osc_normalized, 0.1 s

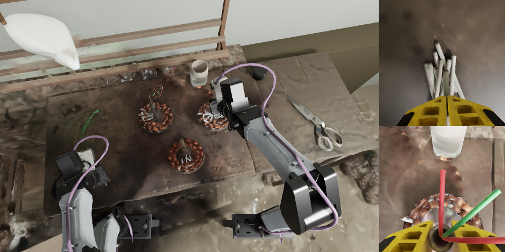R 420 -94 155, 64 23 -73, 35 -94 1, 16. L 176 351 46, 34 17 -92, 38 -92 -3, 1. Camera 19 3 867, 39 0 -92, 0 -100 -1

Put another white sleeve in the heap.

[0.000, 0.000, 0.000, 0.004, 0.003, -0.002, 1.00, -0.004, 0.003, -0.012, -0.001, 0.002, 0.006, 1.00]
